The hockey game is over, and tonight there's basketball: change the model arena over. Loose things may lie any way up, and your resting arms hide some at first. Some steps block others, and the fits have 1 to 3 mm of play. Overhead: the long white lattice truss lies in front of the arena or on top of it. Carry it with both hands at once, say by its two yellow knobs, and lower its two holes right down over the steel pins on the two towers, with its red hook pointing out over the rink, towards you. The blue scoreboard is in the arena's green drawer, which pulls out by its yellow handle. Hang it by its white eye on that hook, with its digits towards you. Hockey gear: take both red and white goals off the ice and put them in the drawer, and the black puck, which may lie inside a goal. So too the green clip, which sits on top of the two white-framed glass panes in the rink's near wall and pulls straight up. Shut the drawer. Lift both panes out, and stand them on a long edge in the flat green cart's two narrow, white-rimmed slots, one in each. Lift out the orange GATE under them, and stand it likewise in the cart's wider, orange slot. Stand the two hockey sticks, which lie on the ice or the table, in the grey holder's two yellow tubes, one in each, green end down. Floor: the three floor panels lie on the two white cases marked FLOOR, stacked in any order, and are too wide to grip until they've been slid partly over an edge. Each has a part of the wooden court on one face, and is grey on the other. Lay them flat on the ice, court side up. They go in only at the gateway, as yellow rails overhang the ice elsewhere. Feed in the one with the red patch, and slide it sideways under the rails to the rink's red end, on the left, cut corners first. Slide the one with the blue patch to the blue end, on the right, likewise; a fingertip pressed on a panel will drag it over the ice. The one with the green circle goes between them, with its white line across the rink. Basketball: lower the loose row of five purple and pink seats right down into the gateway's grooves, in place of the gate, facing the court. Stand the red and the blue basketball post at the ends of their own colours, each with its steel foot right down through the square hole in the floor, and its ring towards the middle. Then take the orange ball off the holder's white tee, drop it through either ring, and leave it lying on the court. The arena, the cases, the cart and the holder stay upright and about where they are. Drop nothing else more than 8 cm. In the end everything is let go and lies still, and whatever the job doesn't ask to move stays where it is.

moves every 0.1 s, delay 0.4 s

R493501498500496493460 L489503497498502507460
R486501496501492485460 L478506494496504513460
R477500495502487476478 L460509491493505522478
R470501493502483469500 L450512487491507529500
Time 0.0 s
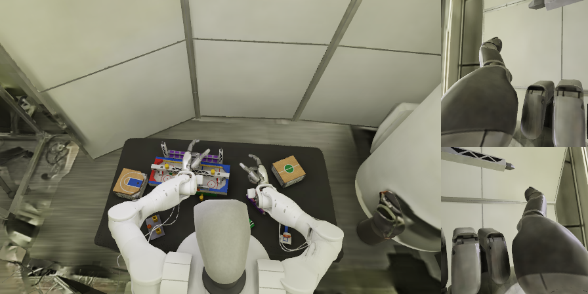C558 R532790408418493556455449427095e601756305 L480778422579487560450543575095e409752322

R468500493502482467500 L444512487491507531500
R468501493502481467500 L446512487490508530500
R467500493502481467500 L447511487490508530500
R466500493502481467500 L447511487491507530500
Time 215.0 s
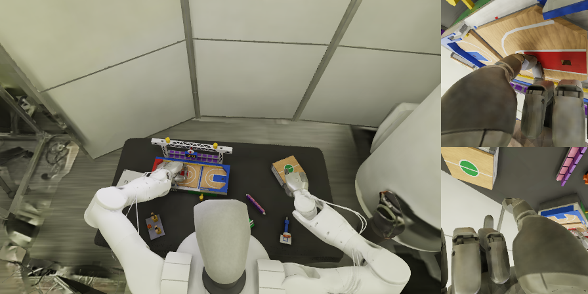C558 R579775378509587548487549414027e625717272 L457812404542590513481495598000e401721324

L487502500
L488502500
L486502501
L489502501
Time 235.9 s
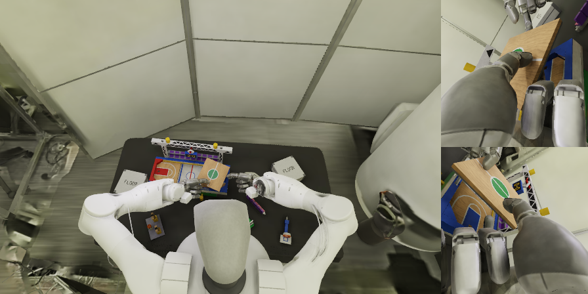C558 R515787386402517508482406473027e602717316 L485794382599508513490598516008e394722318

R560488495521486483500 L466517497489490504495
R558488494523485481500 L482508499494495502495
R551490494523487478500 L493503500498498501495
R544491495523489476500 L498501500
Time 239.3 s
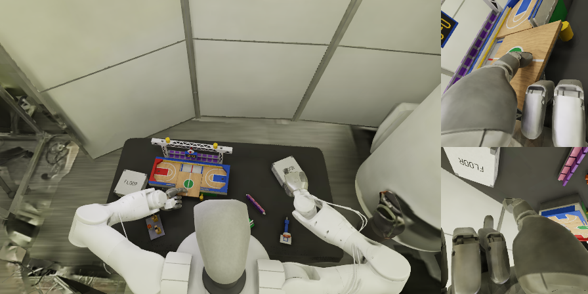C558 R579775379509586550487550415027e624714273 L458816378591521536485597481008e389726311

L499502498
L499502499
L499502499
L500502498
L500502499500500500524
L499502499500500500524
L500501499499500500516
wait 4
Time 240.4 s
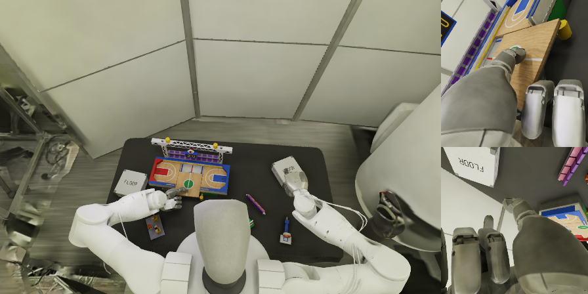C558 R579775379509586550487550415027e624714273 L458817378591521536485597481026e389726311

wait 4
L499500493500506500500
L498500486500513500500
L496500477500520500500
L495500470500526500500
L496484481500517500500
L498467493500506500500
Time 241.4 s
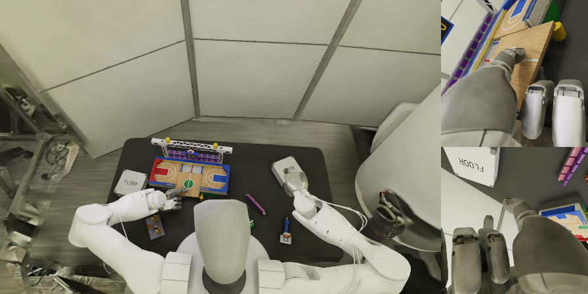C558 R579775379509586550487550415027e624714273 L458817376593521530484597482026e389725310

L499457498
L499454500501501500500
L501476506513511504500
L502499511524520508500e508489514
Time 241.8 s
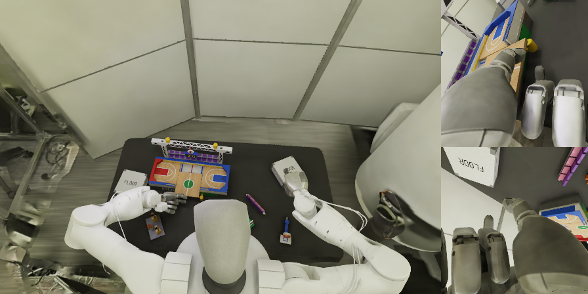C558 R579775379509586550487550415027e624714273 L457814367598521504480597486026e388723309

L503506510526523510500e512489519
L503506511527523510500
L503507511526523509500
L503507510526523509500
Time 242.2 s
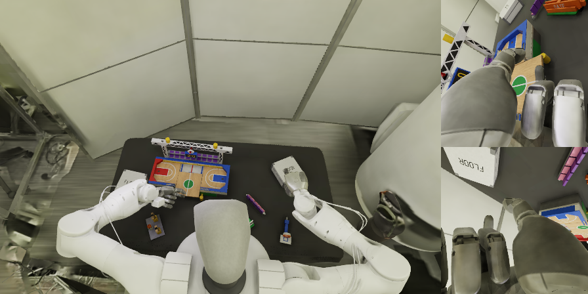C558 R579775379509586550487550415027e624714273 L456799368597524498476597496026e383718301

L504507510526523510500
L504507510526523510500
L503507510526523510500
L503508510526523510500
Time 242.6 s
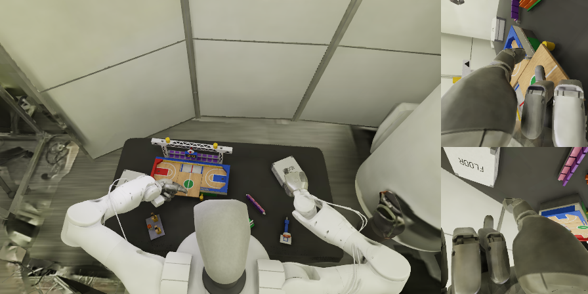C558 R579775379509586550487550415027e624714273 L458802374586547478469581550026e388715309

L503508510526523509500
L503507510526523509500
L503507510525522510500
L503507510525522510500
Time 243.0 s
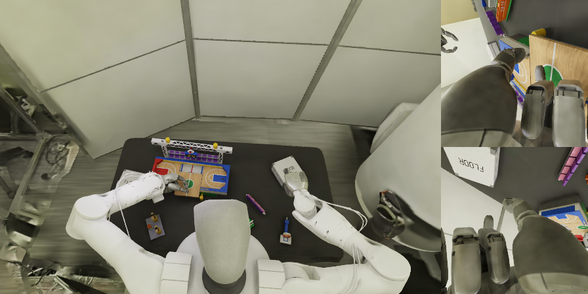C558 R579775379509586550487550415027e624714273 L459804379567570474482549585026e392714314

L502505507518517507500e504504505
L502504504511511504500e501505502
L500502502505505502500
L500501499
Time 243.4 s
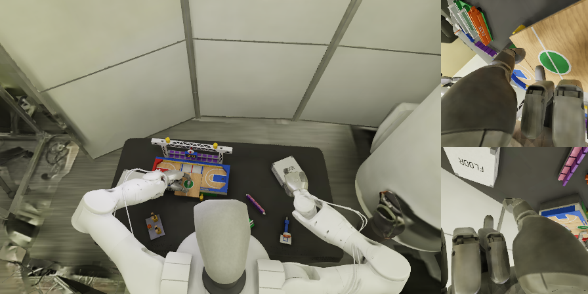C558 R579775379509586550487550415027e624714273 L461807384547587486510511599026e396714319

hold
hold
hold
hold
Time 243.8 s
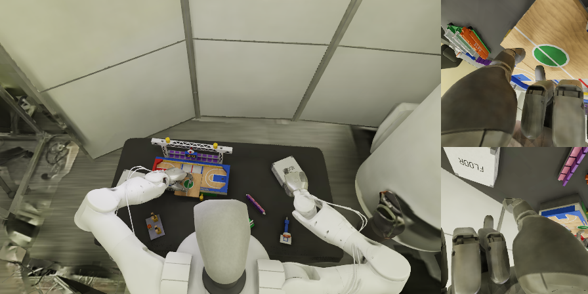C558 R579775379509586550487550415027e624714273 L461808385540591493523498597026e397715320

L500503500500500500472
L500505500500500500472
L500507500500500500495
L501508500
L501506500
L501504500
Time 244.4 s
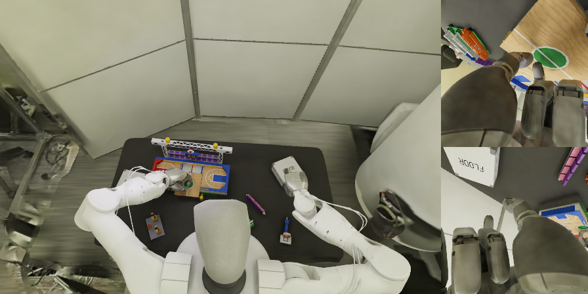C558 R579775379509586550487550415027e624714273 L461809385540591492523498597003e397715320

hold
hold
hold
hold
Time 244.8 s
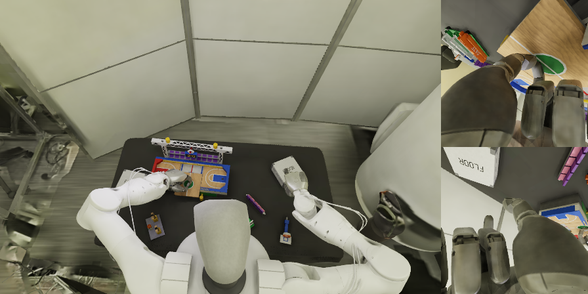C558 R579775379509586550487550415028e624714273 L461811385540591492523498597000e398716321

hold
L500501500
L500503500
L500504500
L500504504
L500503506
L500503506
L499506510e506505506
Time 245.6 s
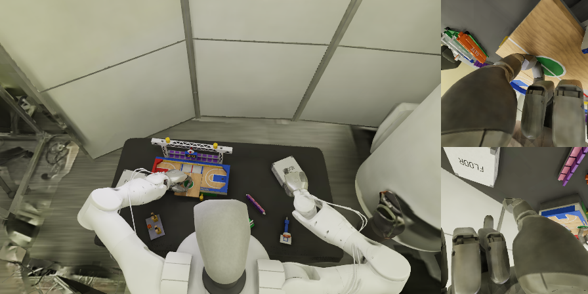C558 R579775379509586550487550415028e624714273 L462812385540591493523498597000e399717322

L501504508
L499507510e506506506
L501506509e506506506
L502506508
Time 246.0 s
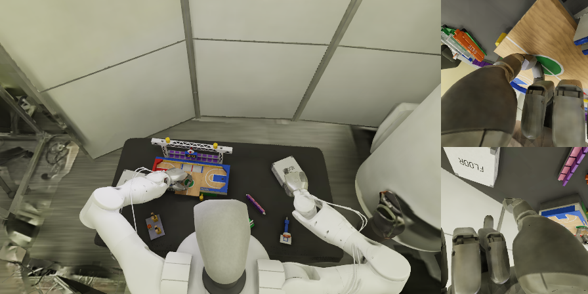C558 R579775379509586550487550415028e624714273 L462812387541591493523497597000e400718323

L500506506e506504505
L501504506
L500511510e510508508
L502506507
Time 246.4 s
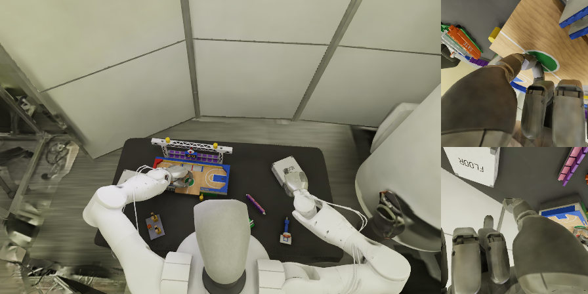C558 R579775379509586550487550415028e624714273 L462812391541591493523497597000e402719325

L502513513e512511509
L503508507e507508505
L503511507e509508507
L503509504
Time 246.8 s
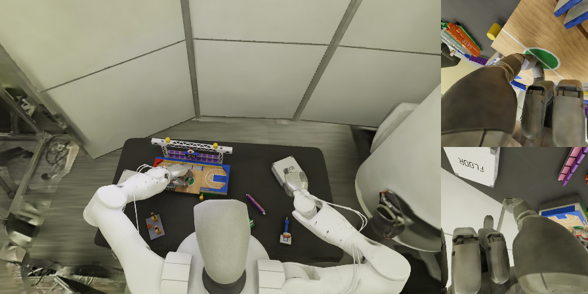C558 R579775379509586550487550415028e624714273 L462811393542591494523496597000e402719325

L500500500500500500500
L500500500
L499509494
L500503494
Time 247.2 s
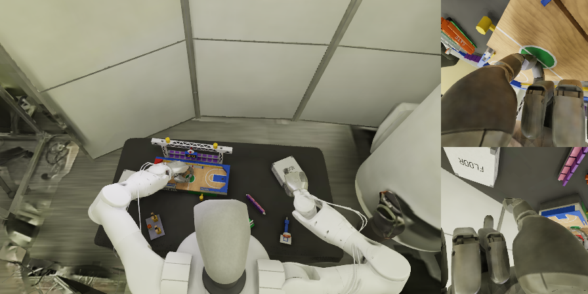C558 R579775379509586550487550415028e624714273 L463812398542591494523496597000e405721327

L498502492
L498502493
L499502497
L499502498
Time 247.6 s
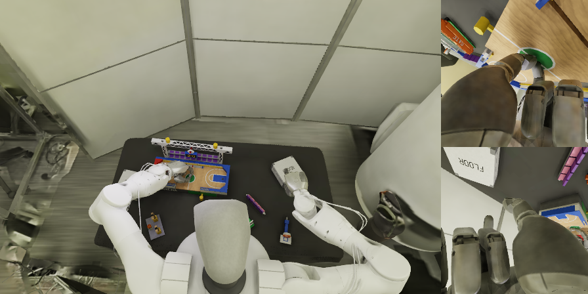C558 R579775379509586550487550415028e624714273 L463812398542590495522495597000e405721327

L499502498
L499498499
L499495499
L498487496502505504500
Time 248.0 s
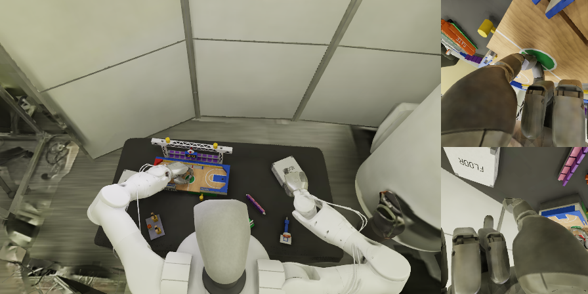C558 R579775379509586550487550415028e624714273 L463812396543590495522495597000e404721326

L496481492504511506500
L494485488508519509500
L493492482511526512500
L493496481512527513500
L493499482512527513500
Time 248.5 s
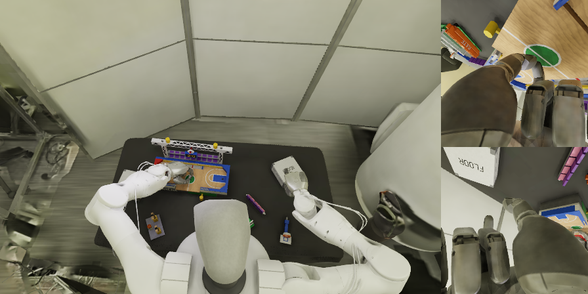C558 R579775379509586550487550415028e624714273 L462809394538592494529494596000e403717326

L493503481512527513500
L493506481512527513500
L493509482512527513500
L494511482512526513500e503493500
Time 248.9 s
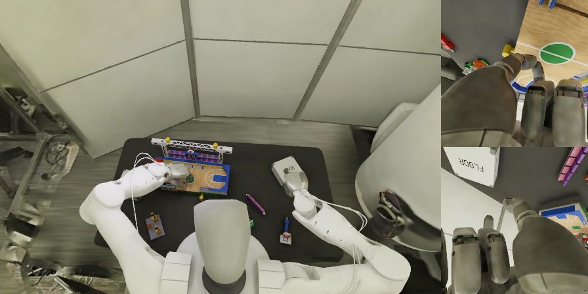C558 R579775379509586550487550415028e624714273 L460805387519598498563489577000e403710324

L496508486509519509500e502495500
L497505491505512506500
L498503496502506503500
hold
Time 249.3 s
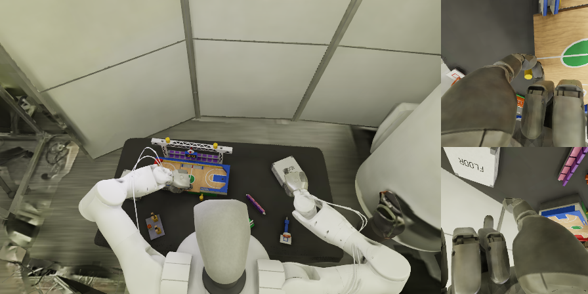C558 R579775379509586550487550415028e624714273 L458809378501599512590494543000e405705325

hold
hold
L500503501
L500506502501500500500
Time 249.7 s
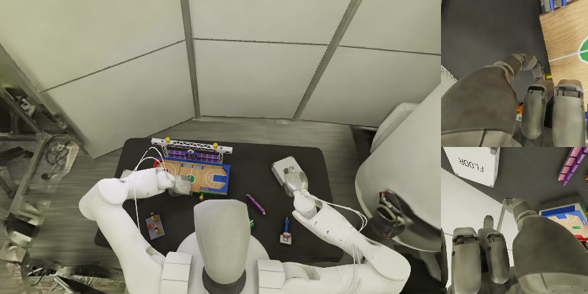C558 R579775379509586550487550415028e624714273 L457811374496598519596499528000e406704325

L501507505
L501508508502500499500
L502504509
L502501510
L502499510
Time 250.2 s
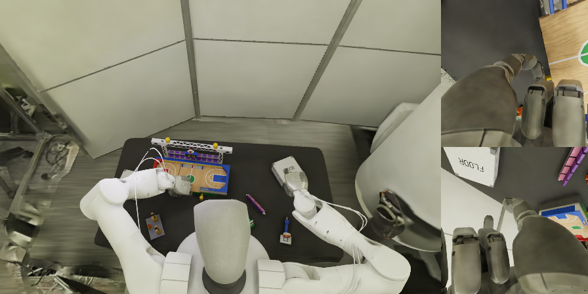C558 R579775379509586550487550415028e624714273 L457813375496598519596499528000e406705326

L502500509
L502500508
L501500506
L501499504
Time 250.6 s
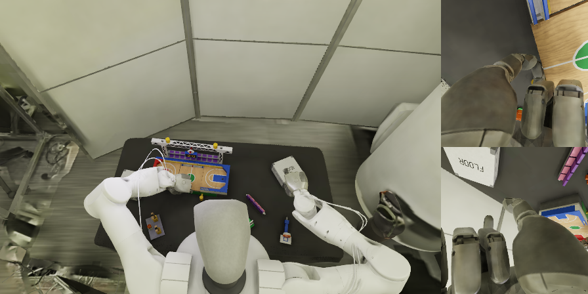C558 R579775379509586550487550415028e624714273 L457814379497598521596497528000e408707328

L501499503e507497503
Le506497503
hold
hold
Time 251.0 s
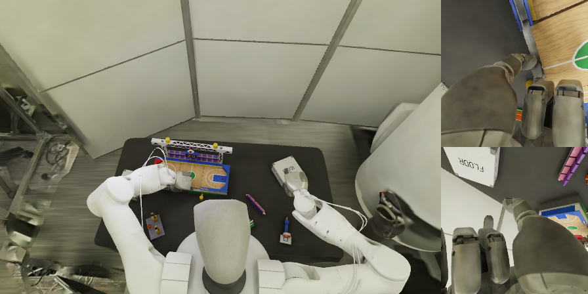C558 R579775379509586550487550415028e624714273 L457814382497598521596497528000e410708329

hold
hold
L500500501
hold
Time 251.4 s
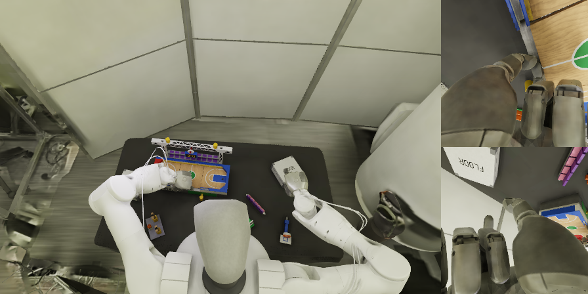C558 R579775379509586550487550415028e624714273 L458814382497598521596497528000e411707330

L501500501
hold
hold
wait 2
L500497499
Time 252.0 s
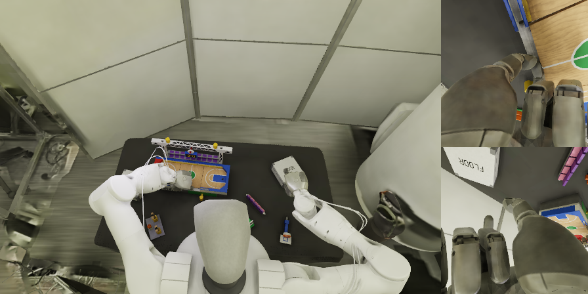C558 R579775379509586550487550415028e624714273 L458814383497598521596498527000e411707330

L500493497
L508484496498499500500
L517476495497498499500
L538478492494495497500
L555484489491492496500
L562488487490493495500
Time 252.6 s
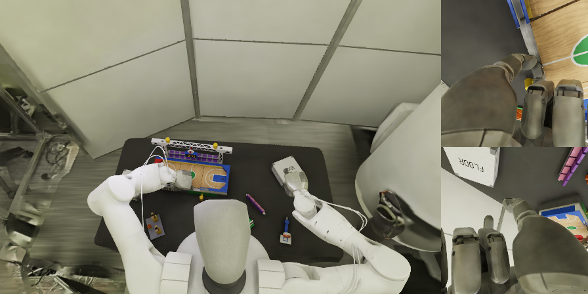C558 R579775379509586550487550415028e624714273 L458811382497598520596498528000e411706329

L562491487490493495500
L562495487490492495500
L562499487490492495500
L562504486489492495500
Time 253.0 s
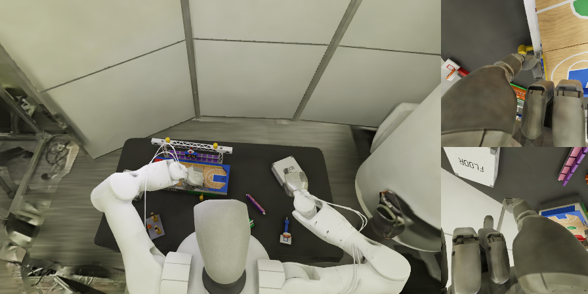C558 R579775379509586550487550415028e624714273 L473804380499599512593496536000e414702330

L562508486489493495500
L561512486490493495500
L561515486490492495500e532533508
L559518486490493496500e533537506
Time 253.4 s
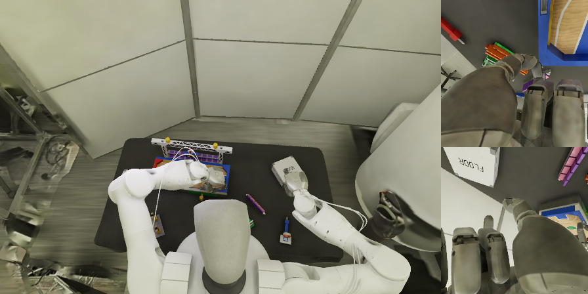C558 R579775379509586550487550415028e624714273 L500801375507600497588495547000e425705336

L558520486490493496500
L543515489493495496500
L528510492496497498500
L513505497
